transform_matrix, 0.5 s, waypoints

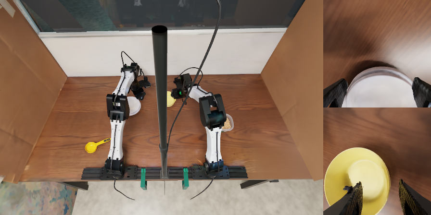R 508 -82 73, 46 38 -80, 32 -91 -25, 44. L 500 170 86, 9 -10 -99, -85 -52 -2, 83. Camera -193 4 959, 56 1 -83, 0 -100 -1
right matrix: 0.827 0.323 0.460 0.508 0.145 -0.913 0.381 -0.082 0.543 -0.248 -0.802 0.073; gripper: 0.044
left matrix: 0.515 -0.852 0.089 0.500 -0.846 -0.522 -0.104 0.170 0.136 -0.022 -0.991 0.086; gripper: 0.083

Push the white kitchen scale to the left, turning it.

right matrix: 0.823 0.336 0.458 0.508 0.158 -0.910 0.384 -0.082 0.545 -0.244 -0.802 0.074
left matrix: 0.517 -0.855 0.052 0.495 -0.848 -0.519 -0.110 0.160 0.121 0.013 -0.993 0.067
